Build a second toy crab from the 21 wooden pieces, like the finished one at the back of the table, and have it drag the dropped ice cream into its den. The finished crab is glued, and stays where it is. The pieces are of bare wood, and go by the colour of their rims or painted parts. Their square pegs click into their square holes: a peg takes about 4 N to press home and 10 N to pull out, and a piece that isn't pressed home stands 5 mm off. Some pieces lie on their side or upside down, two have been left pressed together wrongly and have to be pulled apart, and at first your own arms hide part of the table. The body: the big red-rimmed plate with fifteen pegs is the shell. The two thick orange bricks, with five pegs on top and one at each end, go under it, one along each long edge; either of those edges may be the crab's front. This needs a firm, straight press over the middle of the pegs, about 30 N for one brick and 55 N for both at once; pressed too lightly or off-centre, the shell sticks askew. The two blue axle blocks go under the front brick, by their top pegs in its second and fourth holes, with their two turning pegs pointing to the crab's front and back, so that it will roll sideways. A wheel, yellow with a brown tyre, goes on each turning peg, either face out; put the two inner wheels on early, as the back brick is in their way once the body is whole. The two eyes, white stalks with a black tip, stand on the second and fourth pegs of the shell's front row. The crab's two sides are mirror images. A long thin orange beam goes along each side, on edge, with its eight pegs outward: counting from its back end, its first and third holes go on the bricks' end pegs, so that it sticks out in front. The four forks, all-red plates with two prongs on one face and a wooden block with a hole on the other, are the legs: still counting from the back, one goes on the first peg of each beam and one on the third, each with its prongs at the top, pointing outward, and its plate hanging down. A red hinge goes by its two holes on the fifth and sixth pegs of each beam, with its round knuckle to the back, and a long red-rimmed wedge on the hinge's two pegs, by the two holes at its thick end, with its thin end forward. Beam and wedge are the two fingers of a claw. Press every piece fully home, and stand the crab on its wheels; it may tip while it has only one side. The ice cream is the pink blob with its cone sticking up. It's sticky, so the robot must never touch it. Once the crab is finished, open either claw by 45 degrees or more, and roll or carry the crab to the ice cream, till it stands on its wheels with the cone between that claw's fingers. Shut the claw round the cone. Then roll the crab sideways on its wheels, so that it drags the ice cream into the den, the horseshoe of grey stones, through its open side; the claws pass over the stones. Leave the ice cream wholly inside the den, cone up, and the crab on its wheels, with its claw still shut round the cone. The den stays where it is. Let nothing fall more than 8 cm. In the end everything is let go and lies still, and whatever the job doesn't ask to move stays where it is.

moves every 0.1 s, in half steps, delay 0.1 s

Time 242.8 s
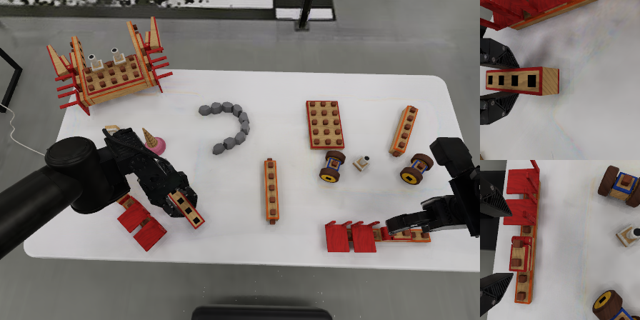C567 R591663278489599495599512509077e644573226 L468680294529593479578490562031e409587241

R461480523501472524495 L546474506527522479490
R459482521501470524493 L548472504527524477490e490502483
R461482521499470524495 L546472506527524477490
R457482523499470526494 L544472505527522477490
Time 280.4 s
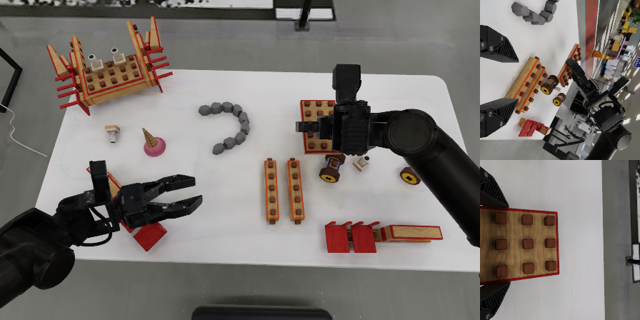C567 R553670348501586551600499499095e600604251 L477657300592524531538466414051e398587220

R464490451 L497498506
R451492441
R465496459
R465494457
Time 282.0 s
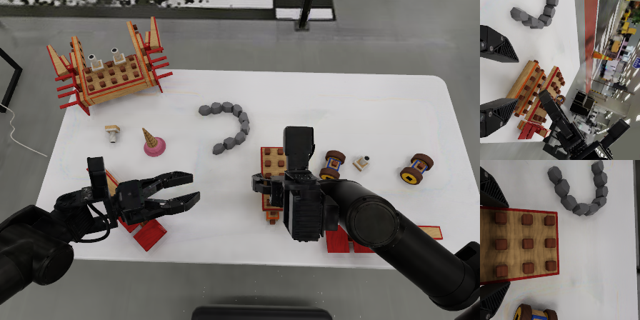C567 R524665310500586551600500500095e596618236 L476657302592524531538466414051e398587220

R464492451
R449492437
R475494461502496496490
R476494467503494494490
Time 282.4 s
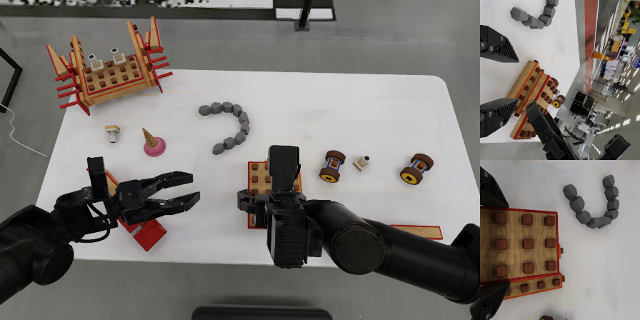C567 R516664300499586550600502499095e598612244 L476657302592524531538466414051e398587220

R471496460
R470492462
R478494469
R483494476
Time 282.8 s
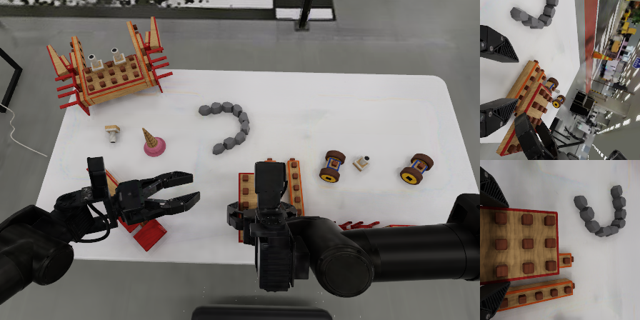C567 R511663292500587550600500500095e597601255 L476657302592524531538466414051e398587220

R486496482
R491504489
R495512493
R496514498e491486511
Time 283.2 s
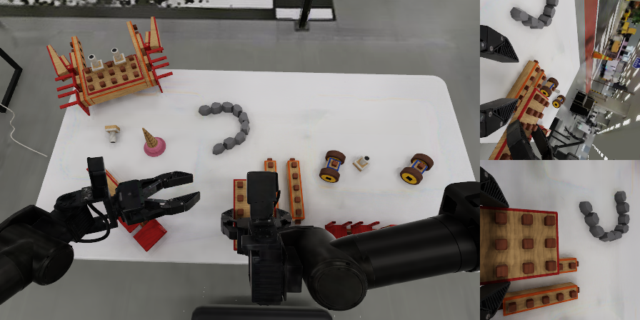C567 R508663289500586551600500501095e593596259 L476657302592524531538466414051e398587220

R496514498e490482513
R500512500
R500514498
R498508498
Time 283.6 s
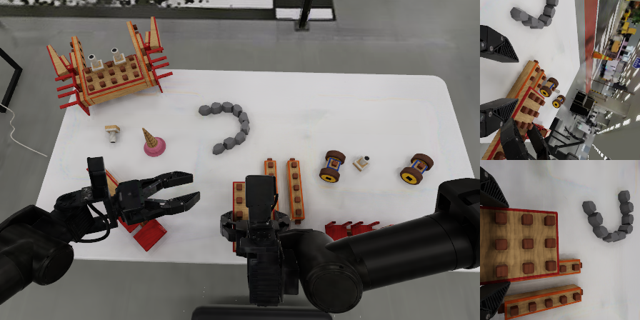C567 R508666288500586551600500501095e592594261 L476657302592524531538466414051e398587220

Re495492505
Re497490506
hold
hold
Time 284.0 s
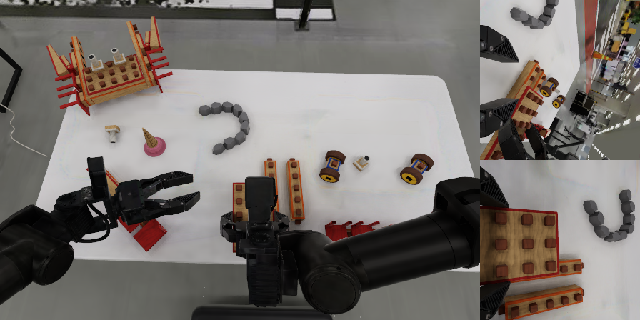C567 R508667288500586551600500500095e592594261 L476657302592524531538466414051e398587220

hold
R516502516
R532504534
R552506551
R553506557
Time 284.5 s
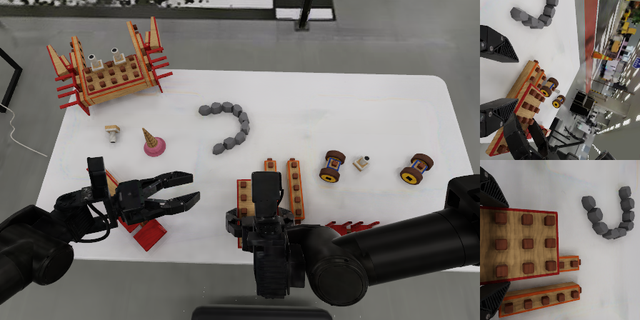C567 R512668292499586550600500502095e595592261 L476657302592524531538466414051e398587220

R548506550
R546504550e530466506
R545504546e528466505
R547504546
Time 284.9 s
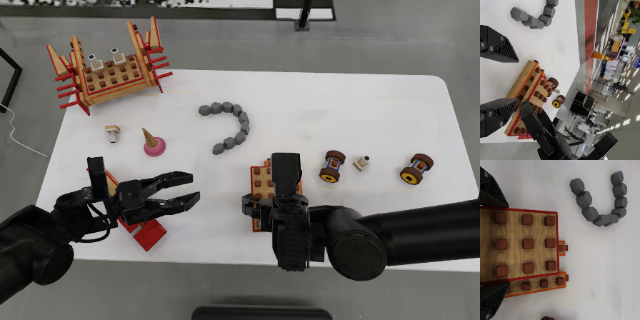C567 R520669301499586550600501501095e602587261 L476657302592524531538466414051e398587220

R534504533
R525510523
R520514519
R518514514
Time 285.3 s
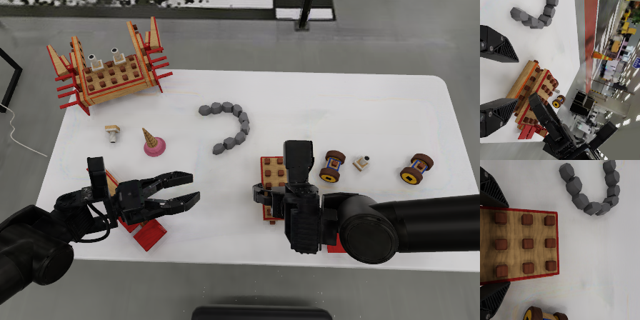C567 R526671307499586551600500501095e605584261 L476657302592524531538466414051e398587220

R517512512
R515510512500502500490
R511508509
R505510505
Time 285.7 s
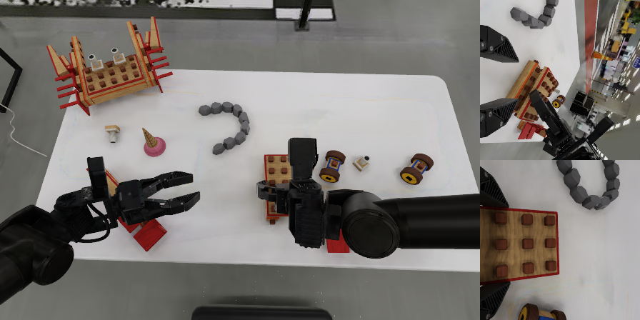C567 R528673309500586551600500501095e606584260 L476657302592524531538466414051e398587220

R504514500
R502516500
R502510500
hold
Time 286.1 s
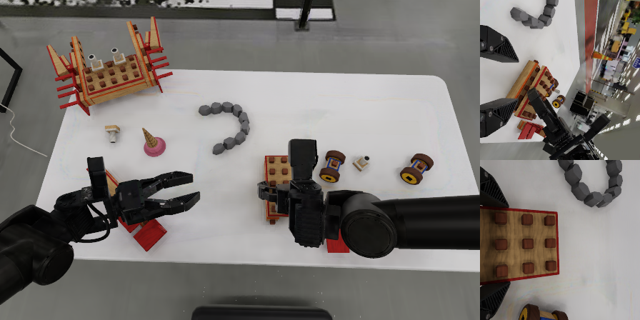C567 R529675309500586550600500500095e606585260 L476657302592524531538466414051e398587220

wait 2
R502504502
R504508500
R502510500
R502508500
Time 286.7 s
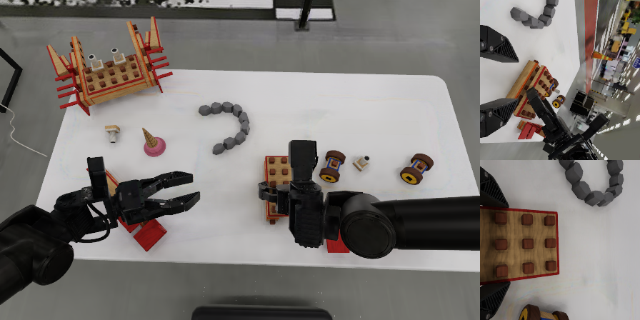C567 R529676309500586551600500500095e606586260 L476657302592524531538466414051e398587220

R500506500
R500506500
R500508500
R500508502
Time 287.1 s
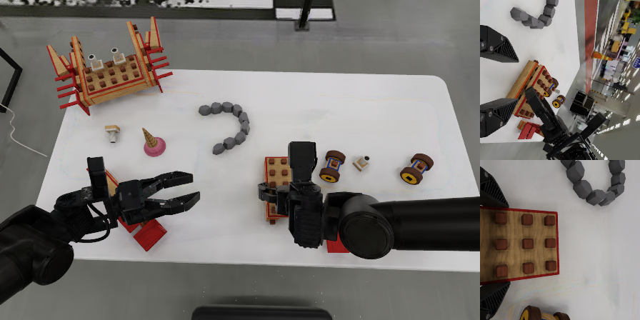C567 R529678309500586551600500500095e605586260 L476657302592524531538466414051e398587220

R500504500
hold
hold
hold
R500500500500500500514 L520504504489498511493
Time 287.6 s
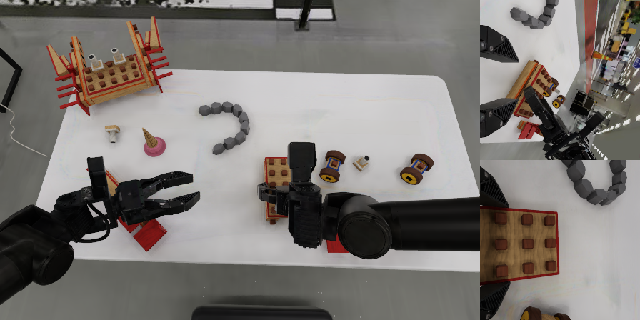C567 R529678310500586551600500500095e605587260 L476657302592524531538466414051e398587221

R502500500500500500509 L537508511477496519493
R502500500500500500508 L551500512475496523485
R502500500500500500505 L555500515475496525489
R500478488 L557498515475498525484
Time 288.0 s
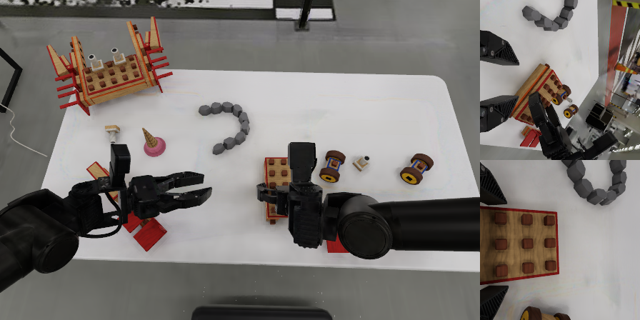C567 R529678310500586551600500500102e606586260 L482660304586542529547459422041e397583223

R501456476 L556496517473498525489
R501436480496508503500 L556498517473496525492
R503428488491514507500 L556496519477496525500
R500448500495510505500 L535496512488500515500
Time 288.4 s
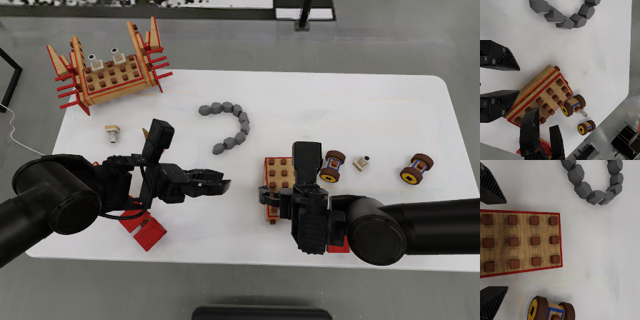C567 R530670305501588548600501497103e608584260 L493662307575563521558453433028e401583233

R504478499493516509475 L532496514486498516500
R509498491484526514475 L534512514477492525500
R513502490480532516462 L560498520476494527483
R513500492480534516474 L550504522476490529483e578492586
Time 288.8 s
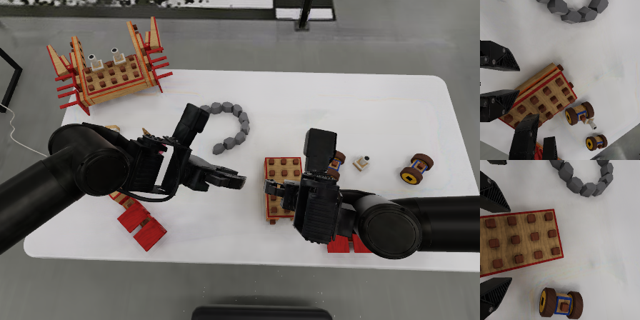C567 R531665304501591541598507482082e611583259 L501663308563576513568454442025e411584245

R513500492480532514469 L552504523478490528485e586486583
R513500494480532514479e509498495 L544510522478490531494
R511500493482530514470e509496495 L542510517478490530500
R510496497486526512478 L534508518483492524500
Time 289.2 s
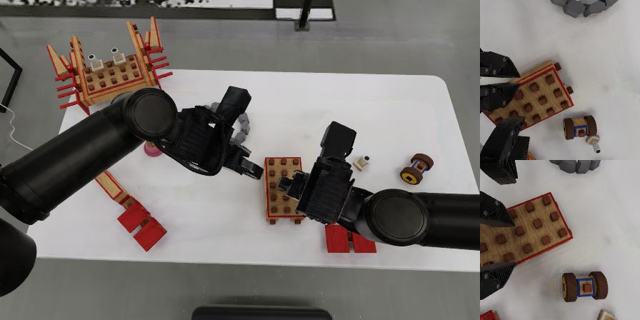C567 R534666302499596527590513458047e613584257 L512664312545589502580460455007e428583261

R508498497489520511486 L522510515485494520500
R506500497489518509478 L517508512488494517493
R504500497491516507482 L515506510492494515493
R504498499493512505487e504490502 L509506507493496511500
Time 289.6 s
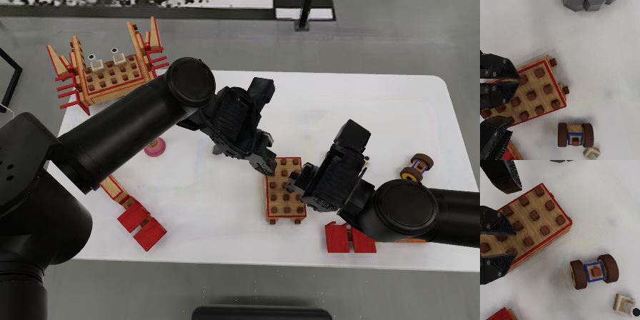C567 R535666301496598519582514445022e614585256 L518665314533594495587467463002e445581269

R504500497493510505495e504488502 L510506503493498509500
R506498499494510503500 L507506505495496509500
R504500497494508503500 L507504505495496509500
R506500499491514507487 L502504502497498506500
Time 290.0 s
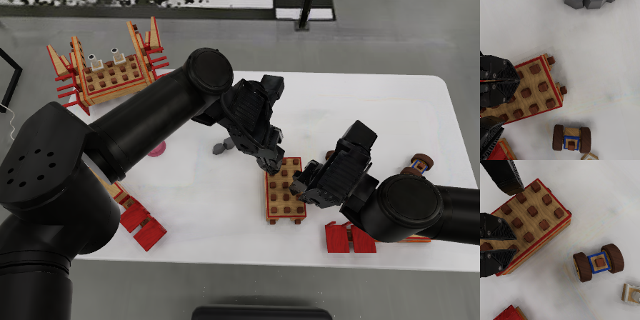C567 R536666300494599515577514438013e615584255 L521666315528596491590471466000e453579271

R509500495489522511487 L496502501
R506500499493516507493 L494504499
L496504500
L496504500
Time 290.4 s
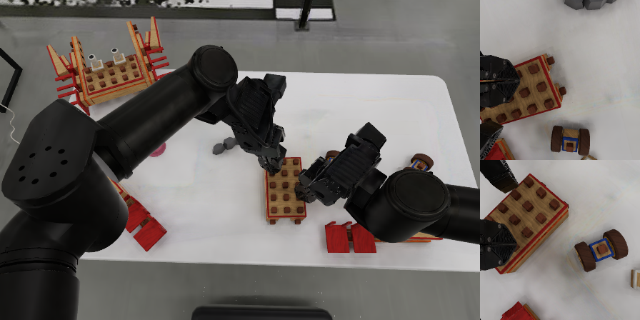C567 R537666299490599510570514430000e617585254 L521666315526596491590472467000e455579272

hold
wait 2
R500510500 L500508498
R498522498500498500500 L500514496
R501522492 L500516496
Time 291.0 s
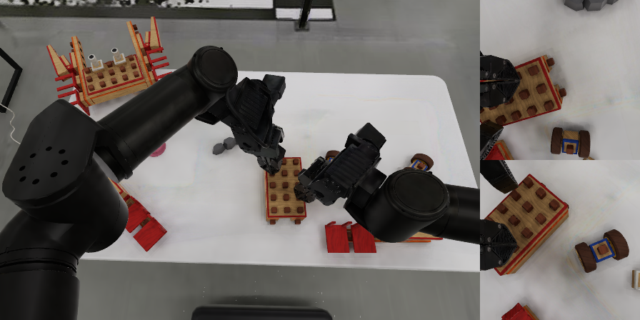C567 R537667300490599510570515430000e616585254 L521667315526596491590473467000e455579272

R503518490496498498500 L500516496
R505514493 L499514496
R507514491 L497514494498500502500
R507518489496500498500 L495516491
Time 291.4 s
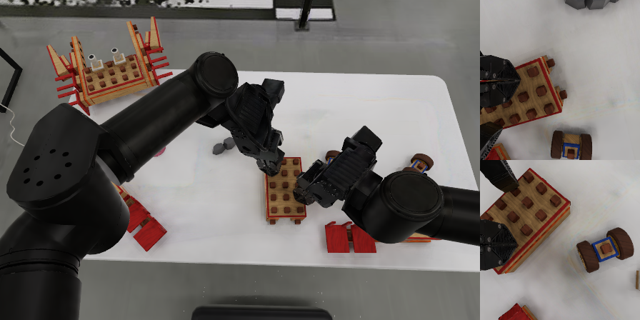C567 R537669299490599510571514431000e616586254 L521669315526596491590472467000e456580272

R508522487 L493520491
R510526485 L491524489
R510528483494502497500 L490528487498500504500e504500500
R510530481494500497500 L488530486495500505500e506500501
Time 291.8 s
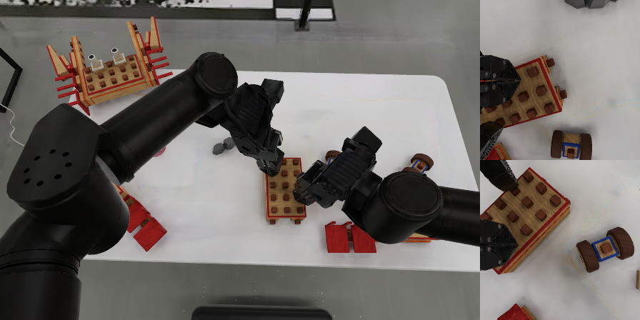C567 R537670299490599510571514430000e616587254 L521669315527596491590471468000e456580272

R511532477492500497500 L484532484497502508500
R513528479495500495500 L486532482497502506500
R513528479495500495500 L484534482497502506500
R513528479495500495500 L484534482497502506500
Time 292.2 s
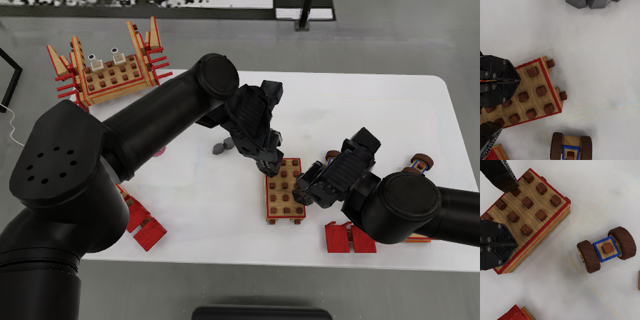C567 R537670299490599509571514431000e616587254 L520670315527596490590472468000e456579272

R513528479495500495500 L486534482497502506500
R510516485496500498500 L486534482497502506500
R507504491 L486534482497502506500
R504494499498500500500 L490522487
R500482504502500500500 L495510491500502504500
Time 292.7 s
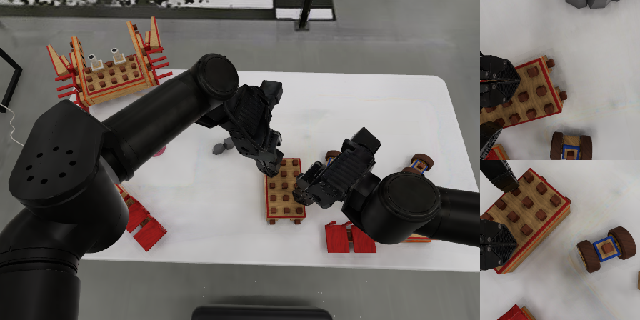C567 R537670299490599509571513430000e616587254 L520670315527596490590471468000e456579272

R499460508 L499500494
R500450504 L500494496500502500500
R501452504 L502488500
R500474502 L501490504
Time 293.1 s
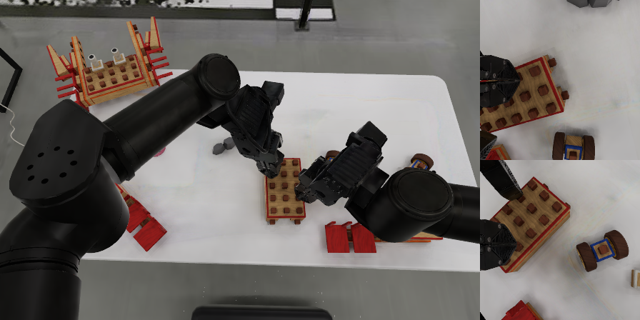C567 R537663299490599510571514430000e617584254 L521670314526596490590472467000e456579272

R500490502 L501480506
L504476502
L503474504
L501478504
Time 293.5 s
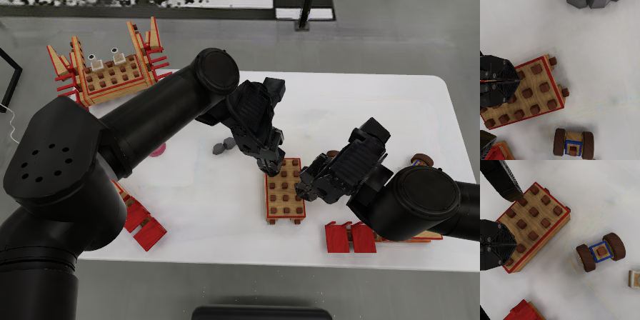C567 R537661299490599510571514431000e617583254 L521667314526596490590472467000e455578272

L500480504
L500480502
L502480502e490482503
L503480504e492482503
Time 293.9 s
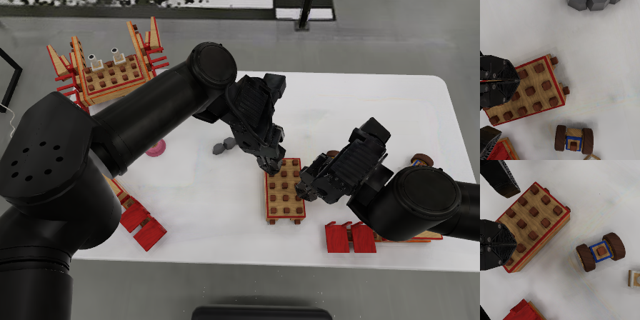C567 R537661299490599510571514431000e617583254 L521664314526596490590472467000e454576272

L497488506
L498496502
hold
hold
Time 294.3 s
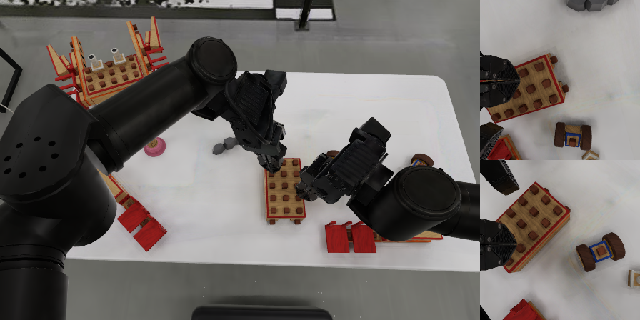C567 R537661299490599510571514431000e617583254 L521662314526596490590472467000e453575273

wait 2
R498502504498492498514 L480496479
R495504505498484498511 L463494455
R493504507500486498510 L464498451
R493506507499484496522 L471496444
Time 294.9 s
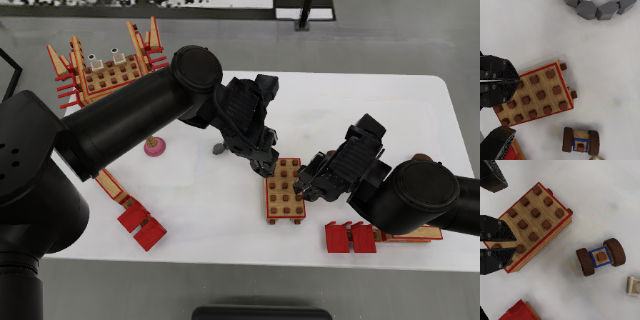C567 R536661300490599509575513435009e617582255 L515661310525596491591473467000e444575270

R491506509499478496520 L465494443
R490506513499476496514 L457496438
R493504509500484498505 L473496454
R493504509500484498521 L473496454
